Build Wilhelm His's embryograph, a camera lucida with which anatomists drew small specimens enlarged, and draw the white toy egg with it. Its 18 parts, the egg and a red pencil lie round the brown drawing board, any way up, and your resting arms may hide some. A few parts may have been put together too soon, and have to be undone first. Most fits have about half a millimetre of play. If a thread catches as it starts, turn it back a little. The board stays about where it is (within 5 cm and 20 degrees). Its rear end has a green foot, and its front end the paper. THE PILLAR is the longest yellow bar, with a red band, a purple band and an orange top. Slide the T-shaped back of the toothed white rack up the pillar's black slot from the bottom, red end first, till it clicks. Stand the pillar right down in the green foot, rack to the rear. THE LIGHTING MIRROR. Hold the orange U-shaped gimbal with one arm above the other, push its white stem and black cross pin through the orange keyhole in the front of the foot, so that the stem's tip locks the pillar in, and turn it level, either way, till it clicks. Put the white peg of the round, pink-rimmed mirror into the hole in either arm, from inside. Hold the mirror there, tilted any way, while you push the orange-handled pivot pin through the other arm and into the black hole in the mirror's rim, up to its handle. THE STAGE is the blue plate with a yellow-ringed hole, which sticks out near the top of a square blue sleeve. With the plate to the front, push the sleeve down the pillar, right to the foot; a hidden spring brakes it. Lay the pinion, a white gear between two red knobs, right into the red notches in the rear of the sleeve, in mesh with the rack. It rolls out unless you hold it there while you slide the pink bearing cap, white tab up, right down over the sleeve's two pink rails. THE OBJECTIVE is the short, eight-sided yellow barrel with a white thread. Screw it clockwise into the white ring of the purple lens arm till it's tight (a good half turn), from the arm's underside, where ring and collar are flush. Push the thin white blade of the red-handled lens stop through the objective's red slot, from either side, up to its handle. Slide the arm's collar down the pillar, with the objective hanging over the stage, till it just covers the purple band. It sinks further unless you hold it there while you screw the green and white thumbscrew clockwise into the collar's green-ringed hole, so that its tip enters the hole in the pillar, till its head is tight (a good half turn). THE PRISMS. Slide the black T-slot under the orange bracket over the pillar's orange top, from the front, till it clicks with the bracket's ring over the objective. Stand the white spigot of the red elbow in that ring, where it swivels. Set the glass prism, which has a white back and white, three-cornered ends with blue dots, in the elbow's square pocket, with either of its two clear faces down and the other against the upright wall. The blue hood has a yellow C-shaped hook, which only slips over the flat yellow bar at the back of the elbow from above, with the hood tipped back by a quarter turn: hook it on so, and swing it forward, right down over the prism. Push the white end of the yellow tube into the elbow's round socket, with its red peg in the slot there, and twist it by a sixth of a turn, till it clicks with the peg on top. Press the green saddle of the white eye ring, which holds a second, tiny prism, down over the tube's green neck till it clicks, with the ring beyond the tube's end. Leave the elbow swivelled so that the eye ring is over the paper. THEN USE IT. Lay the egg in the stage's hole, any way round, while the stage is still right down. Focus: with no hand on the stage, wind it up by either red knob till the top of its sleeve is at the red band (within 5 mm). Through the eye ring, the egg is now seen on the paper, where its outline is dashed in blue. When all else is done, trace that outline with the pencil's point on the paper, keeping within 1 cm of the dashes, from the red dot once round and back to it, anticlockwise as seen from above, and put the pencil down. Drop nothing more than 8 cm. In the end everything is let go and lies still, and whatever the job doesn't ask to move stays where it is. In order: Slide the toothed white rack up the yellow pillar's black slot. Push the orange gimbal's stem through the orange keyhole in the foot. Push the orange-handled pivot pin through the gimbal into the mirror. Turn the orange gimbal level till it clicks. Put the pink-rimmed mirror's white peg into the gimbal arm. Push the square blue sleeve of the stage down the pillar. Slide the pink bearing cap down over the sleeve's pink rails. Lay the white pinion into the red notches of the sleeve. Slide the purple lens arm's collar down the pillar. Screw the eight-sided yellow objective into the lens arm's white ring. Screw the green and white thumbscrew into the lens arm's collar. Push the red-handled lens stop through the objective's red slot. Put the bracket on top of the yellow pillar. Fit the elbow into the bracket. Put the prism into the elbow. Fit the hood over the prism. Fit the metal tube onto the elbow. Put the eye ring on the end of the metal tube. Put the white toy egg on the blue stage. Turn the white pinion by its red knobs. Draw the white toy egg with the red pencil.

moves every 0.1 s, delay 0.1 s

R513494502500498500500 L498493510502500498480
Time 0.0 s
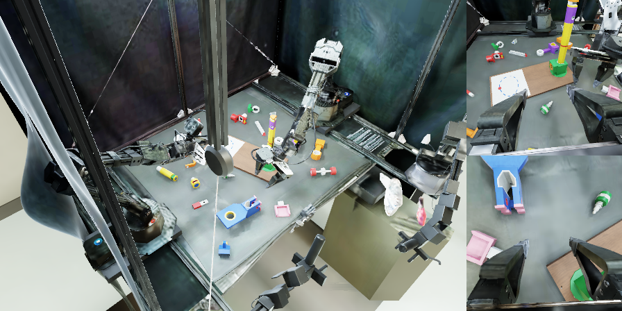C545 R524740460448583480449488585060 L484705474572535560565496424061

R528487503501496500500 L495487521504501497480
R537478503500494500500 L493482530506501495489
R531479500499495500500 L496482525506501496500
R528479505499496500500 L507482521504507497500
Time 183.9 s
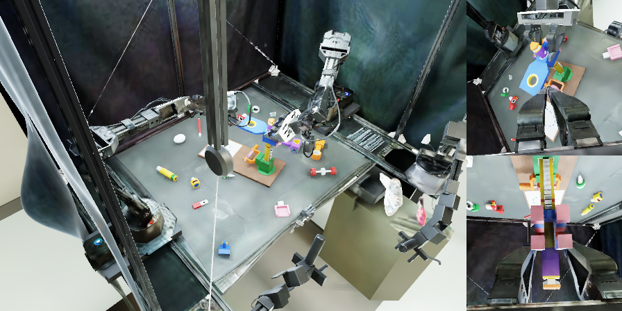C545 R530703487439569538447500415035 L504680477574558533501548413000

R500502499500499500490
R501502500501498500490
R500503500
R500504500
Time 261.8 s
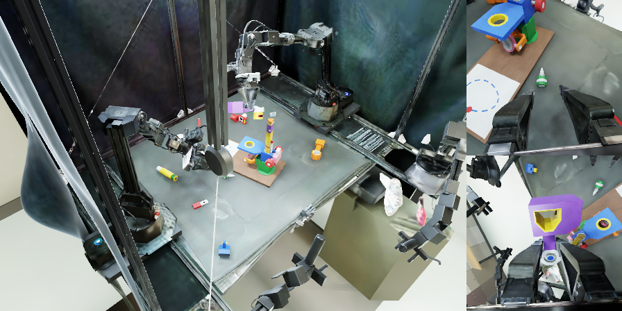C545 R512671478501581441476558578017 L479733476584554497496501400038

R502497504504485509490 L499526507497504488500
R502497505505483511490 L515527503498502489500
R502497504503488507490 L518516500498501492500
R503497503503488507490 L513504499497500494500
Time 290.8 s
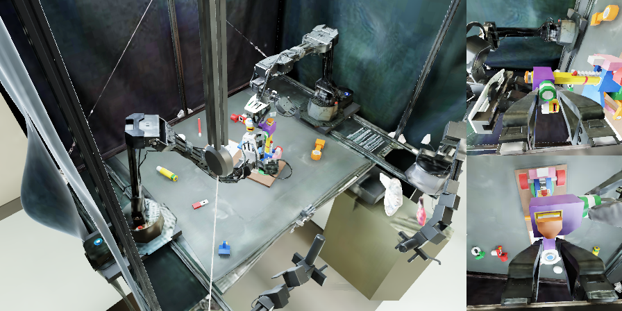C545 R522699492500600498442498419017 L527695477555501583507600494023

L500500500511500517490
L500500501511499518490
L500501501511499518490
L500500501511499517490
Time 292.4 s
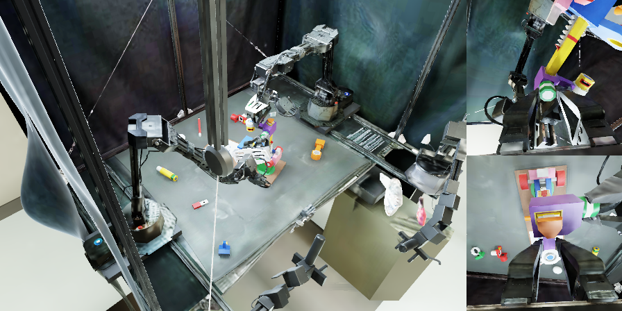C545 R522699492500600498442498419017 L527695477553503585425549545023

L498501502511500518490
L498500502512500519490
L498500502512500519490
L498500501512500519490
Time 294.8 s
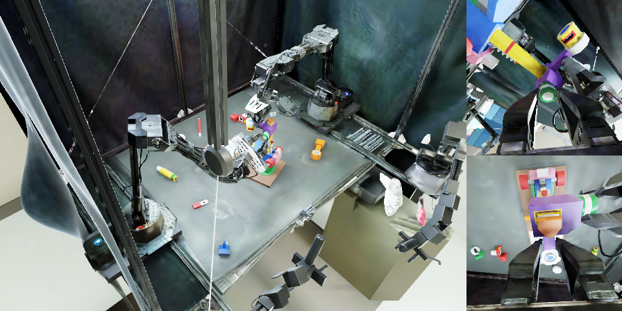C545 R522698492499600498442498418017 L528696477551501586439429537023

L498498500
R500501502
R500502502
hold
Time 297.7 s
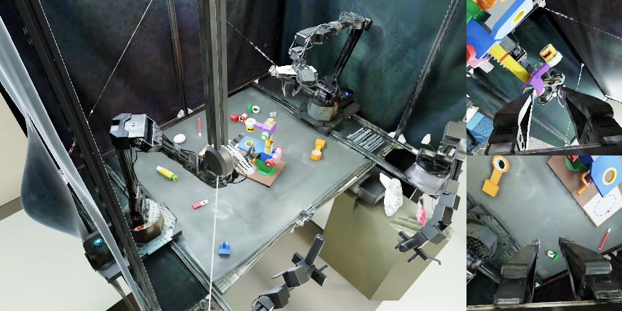C545 R555693530490599490403488477027 L513696474539507592428440535037

R512516520501510500500 L485508506493495496500
R512518519501509500500 L486508505494495496500
R515522521500511500500 L483509506493493494500
R519527524500513500500 L480510507491492493500
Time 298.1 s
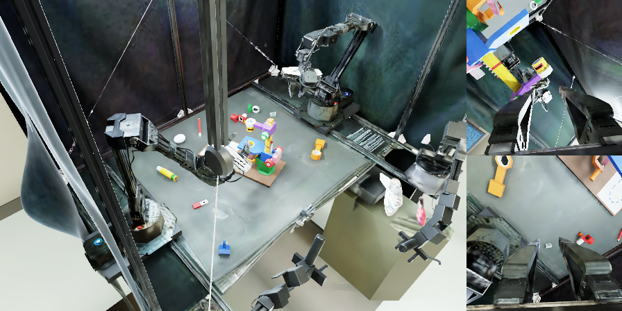C545 R563699536488599490401488491027 L506697477532512594421448534037

R511520517500509500500 L486509505493494496500
R503511510501505500500 L482510505492493494500
R498504505 L475513506489490491500
R497503504 L470514507488487489500
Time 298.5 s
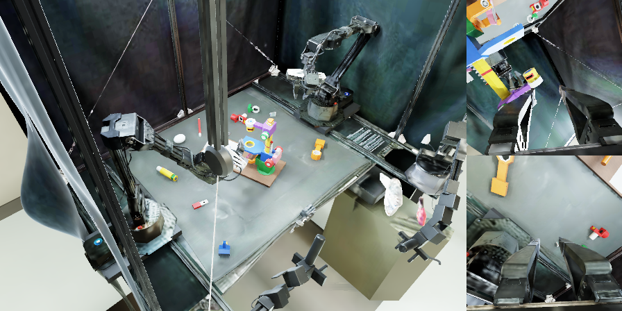C545 R567704541487599489401487500027 L500699480524518595414459530037

R497503503 L469515506487486489500
R496502503 L470516503487487488500
R496502503 L470517502488487488500
R498502502 L471517500488486488500
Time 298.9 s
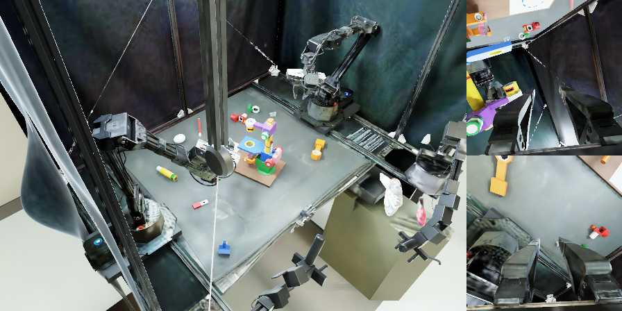C545 R567704541487599490401487501027 L489702482511529595405476519037

L472518499488486488500
L473518497488486487500
L473518496489486487500
L474518494489486487500
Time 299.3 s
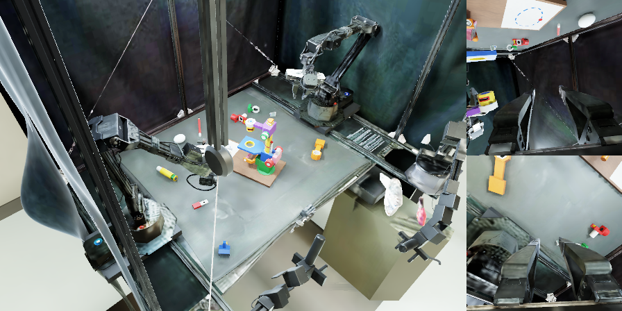C545 R567705542487599491401487502027 L479706482500541591400494503037

L476519493489486487500
L477519492489486487500
L478519491489485487500
L479518490489485487500
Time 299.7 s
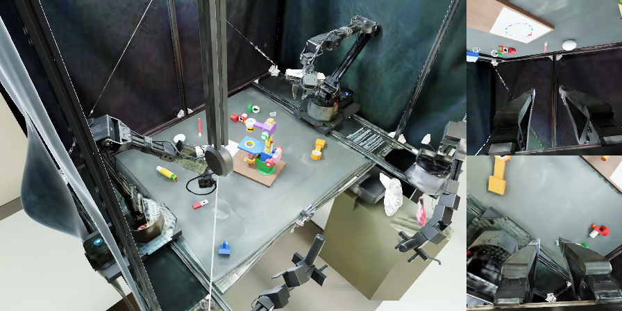C545 R567705542487599491401487502027 L470711480492552585402510485037

L480519489490485486500
L482519487490485486500
L484518487490485487500
L485518486490485487500
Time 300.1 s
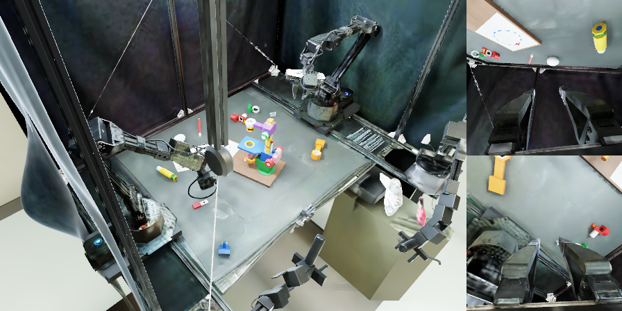C545 R567705542487599491401487502027 L463715477487563576410524465037

L486518485491485486500
L487517484491485487500
L488517483491485487500
L490516483491484487500
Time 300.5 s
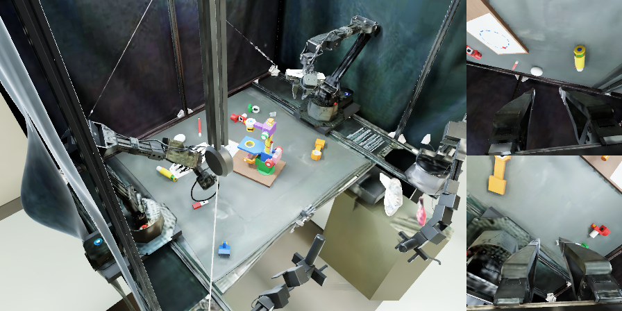C545 R567705542487599491401487502027 L457720472485573567423534446037

L491517482490484486500
L493516482490484486500
L494516482491484486500
L495515482491484487500
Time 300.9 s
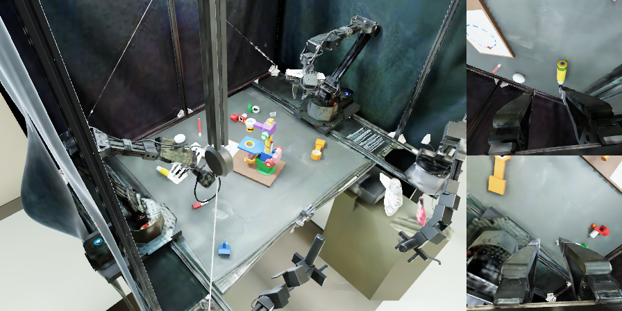C545 R567705542487599491401487502027 L453724466486582556442539429037

L497514481491484487500
L498513481491483487500
L499513481491483487500
L500512481491483487500
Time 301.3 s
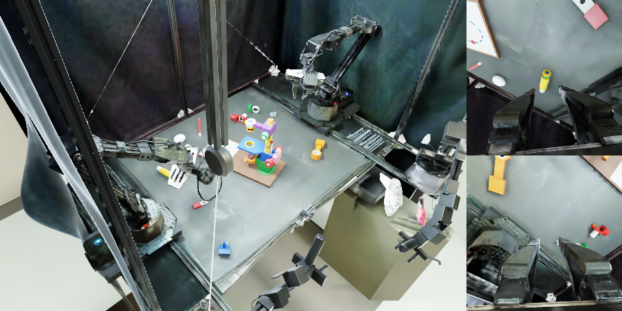C545 R567705542487599491401487502027 L452727460490588545464539415037

L502512481491483487500
L504511481491484487500
L504510481491484487500
L506509481491483487500
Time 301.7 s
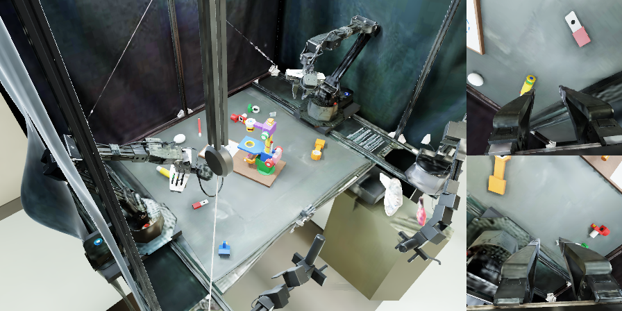C545 R567705542487599491401487502027 L452729454497593535489535407037

L507509482490483487500
L509509482490483487500
L508509483490483487500
L511508484491483487500
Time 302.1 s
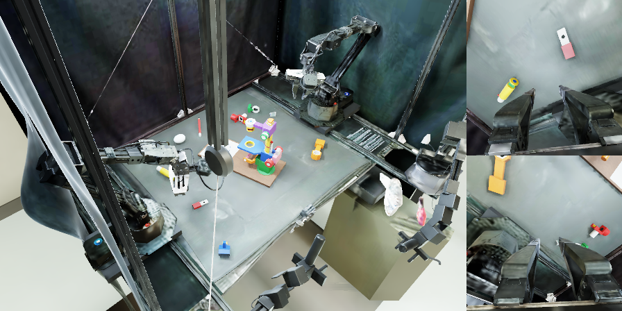C545 R567705542487599491401487502027 L453731448506596526513525404037

L512507485491483487500
L514507485491483486500
L515508487491484487500
L511506492493489491500
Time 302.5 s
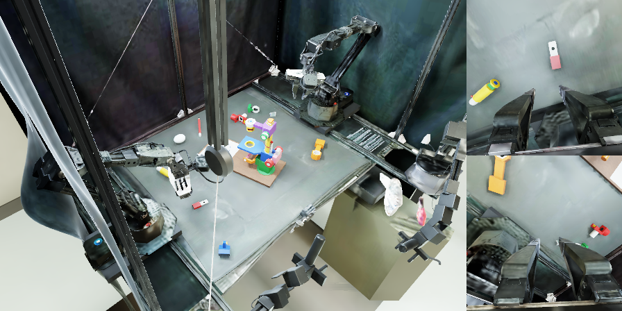C545 R567705542487599491401487502027 L457732443517597519535512407037

L508509495495493495500
L505511496496495497500
L504513496496496499500
L503513496496496499500
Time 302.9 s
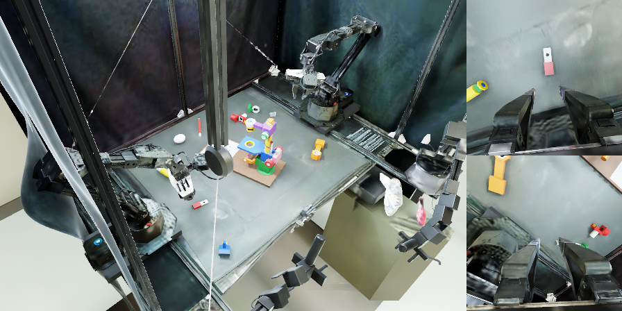C545 R567705542487599491401487502027 L459734441523596516543505410037

L503513496496496499500
L503513497496495499500
L503511497497496500500
L502508498498498501500
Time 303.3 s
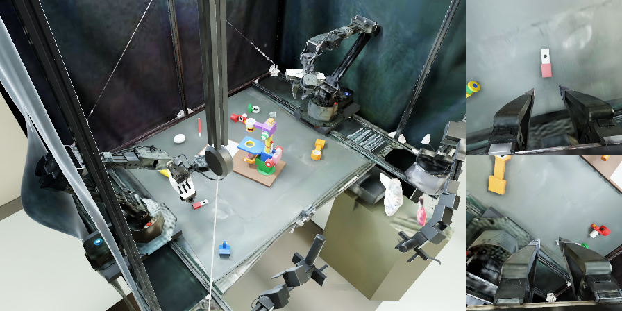C545 R567705542487599491401487502027 L460737440524596514547501412037

L502506498
L501505498
L502505498
L502505498
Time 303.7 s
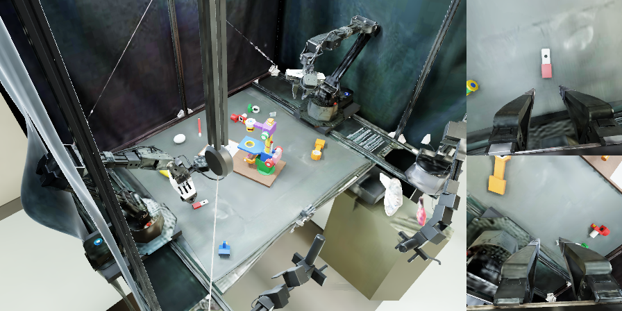C545 R567705542487599491401487502027 L460737441524596514548501412037

L501503498
L500502498
hold
hold
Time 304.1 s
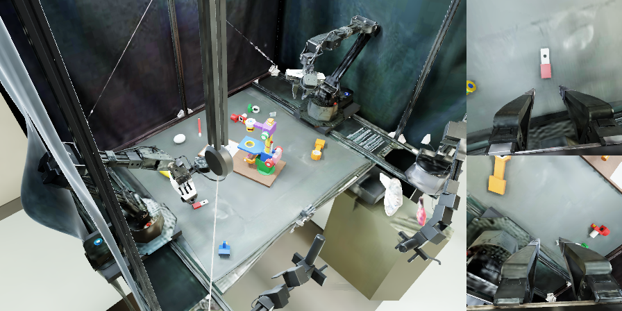C545 R567705542487599491401487502027 L460738440523596513548501412037

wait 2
L505509502500500499500
L508516505501500498500
L507514504
L503510502
L501508500
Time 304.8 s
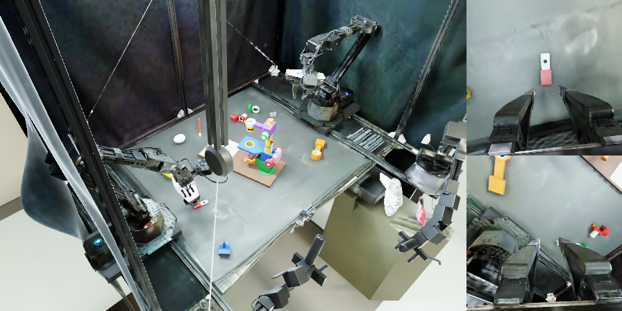C545 R567705542487599491401487502027 L462743441525596514549500413037

L501508500
L502508501
L502508502
L502508502
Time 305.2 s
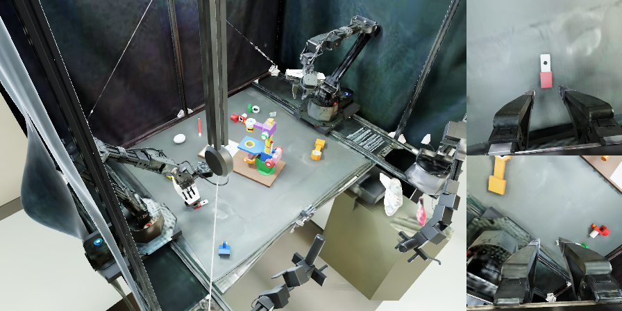C545 R567705542487599491401487502027 L463746441525596514548500413037

L502508501
L502508501
L501505501
L500506500499501501500
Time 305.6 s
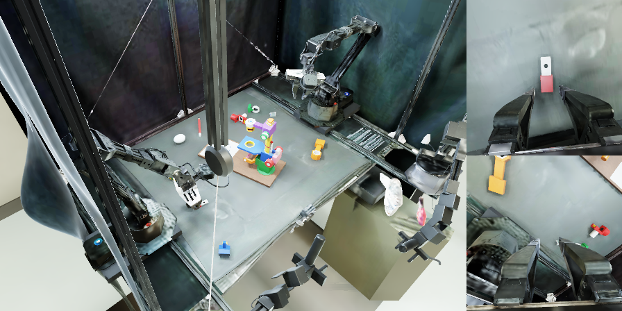C545 R567705542487599491401487502027 L464748442525596514548500413037

L500506500
L500505501
L499502501
hold
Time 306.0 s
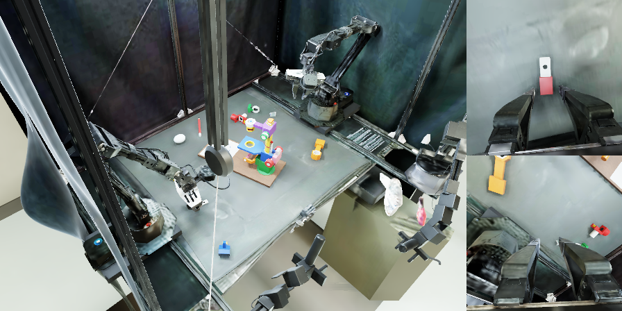C545 R567705542487599491401487502027 L464750441524596513548500412037

hold
hold
hold
hold
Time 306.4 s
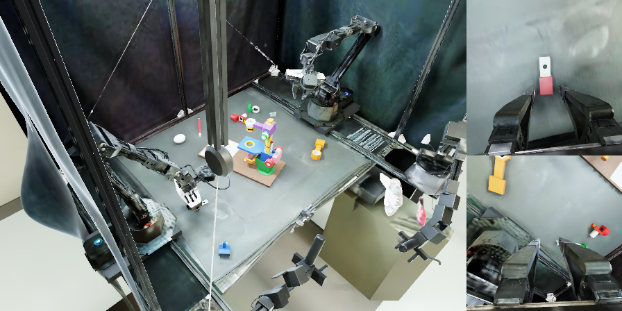C545 R567705542487599491401487502027 L464751441524596512547500412037

L500500501500499500462
L501499501500500500462
L500500501500500500477
L500499501500500500482
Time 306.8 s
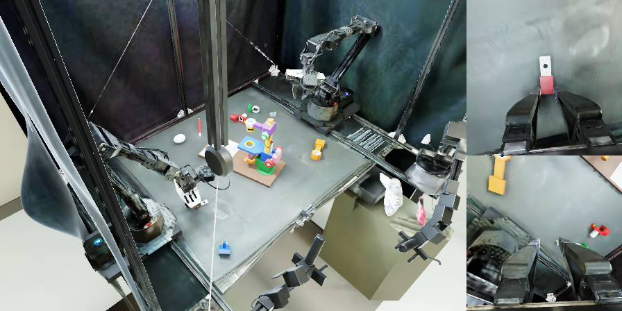C545 R567705542487599491401487502027 L463751441524596512547500412019

L500500500500500500482
L501500500500500500482
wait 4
R488495493497501496500 L498491498499500501490
R476491486494504491500 L495483497498500502490
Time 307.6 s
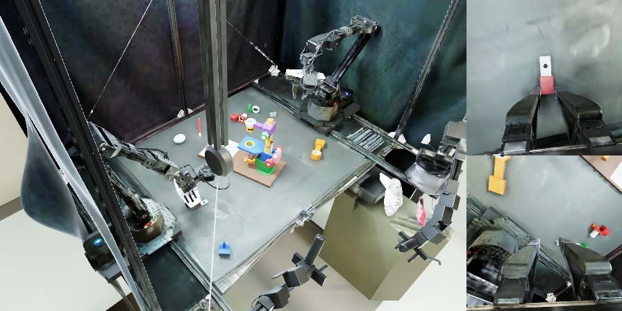C545 R567705541488599490401488501027 L463751441523596512548500412019

R467487482492506489500 L495477497498500503490
R465487479491505489500 L504471503498497502490
R466489477490502489500 L513466509499495501490
R467490476489501490500 L518463513500494500490
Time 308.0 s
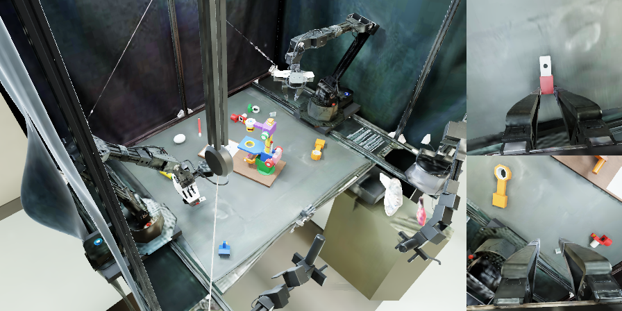C545 R557702535501598482400503506027 L462743441520598510550499413019

R467491478488501491500 L524466516500492500490
R467492479487501492500 L529469518500490500490
R467493480487501492500 L531472520500489500490
R478493487491501496500 L522481514500494500490
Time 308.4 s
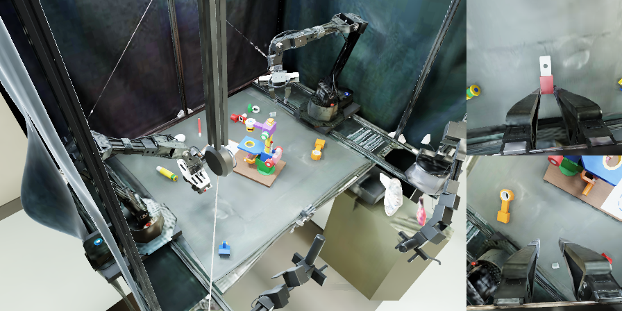C545 R546701527515594469402517505027 L470732446518598511560498420019

R479494488490501496500 L522482514500493500490
R475495485488500495500 L526478516500489500490
R471495484487500494500 L530474518500488501490
R470495484486500494500 L531473519501487501490
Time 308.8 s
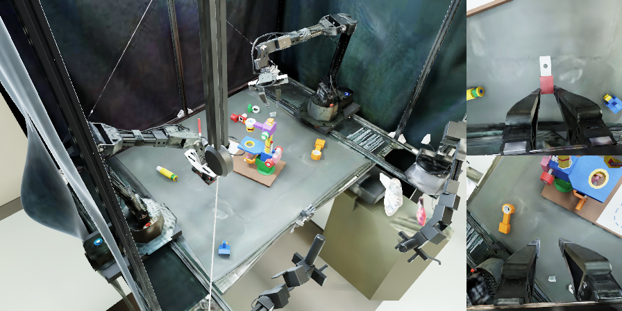C545 R538702522522588458403526503027 L477726451515598512570498429019

R471495483485500495500 L532473519501487501490
R473496485485500495500 L531474518501488500490
R473495485484500495500 L531475517501487500490
R472496484483501495500 L532474518502485500490
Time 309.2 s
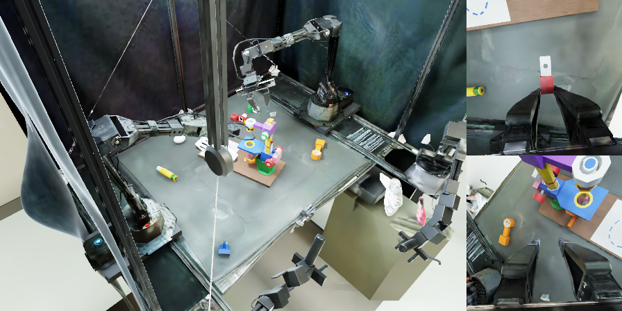C545 R528704516531577445406535497027 L487719457511598514582499442019

R476495486485501496500 L528476515502487500490
R476495487485500496500 L529475515503487499490
R474494485483500496500 L531474517503484499490
R479494488485500497500 L526478514503488499490
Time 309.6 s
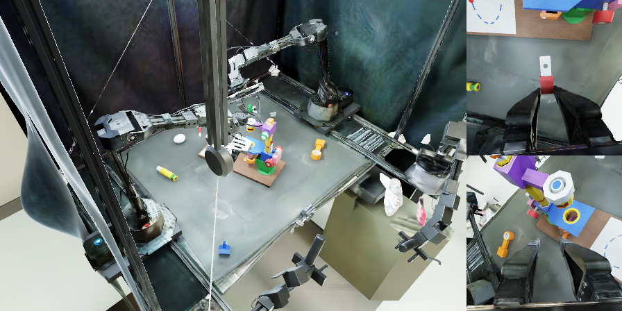C545 R520706511537564432410542491027 L497712463507598517591501459019

R479494488484500497500 L525478515503487499490
R478494486482500497500 L528476518504484498490
R482492490485500498500 L523479515504487498490
R483492491485501498500 L519483521504492497490
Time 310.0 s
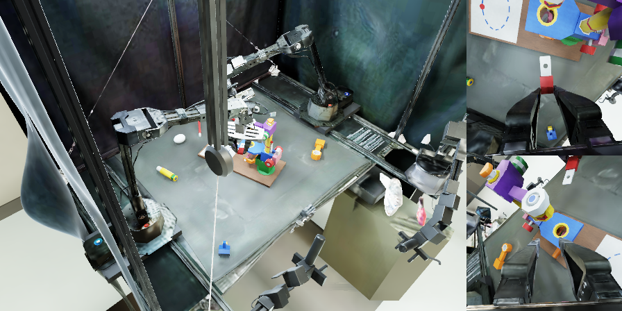C545 R513708506541547422414547483027 L506707468504598520597501477019

R482493489483501497500 L518485531504495497490
R484493491485501498500 L513487530503496498490
R484493489483500498500 L505488521502497498490
R482493487481500497500 L501489510502499498490
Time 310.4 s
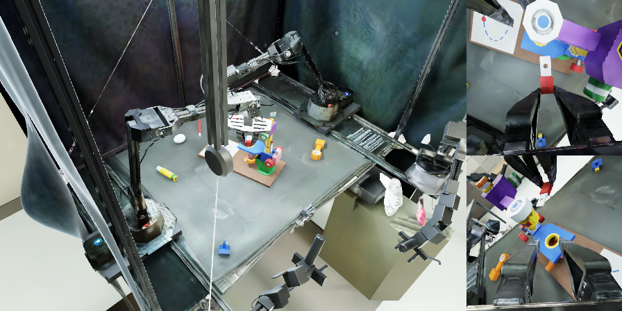C545 R508711501543530415417550475027 L512705476503597522599500484019

R487492491486500498500 L501490504
R489490492486501499500 L501490503
R490490492485501500500 L501490503
R490492491485501499500 L501491503
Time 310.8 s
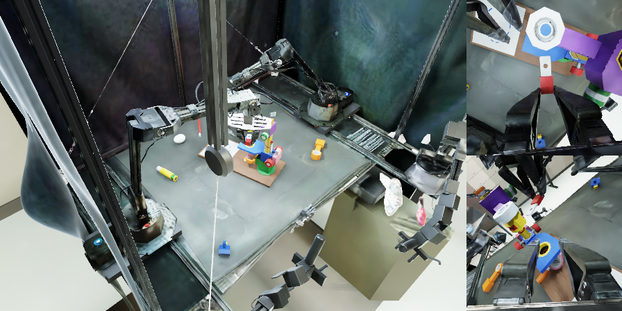C545 R503713498544513411420551468027 L512705477503597523599500484019

R493489494490500501500 L500491503
R495488495491500502500 L500493502
R495488495491501502500 L499494502
R495489496491501502500 L499495501
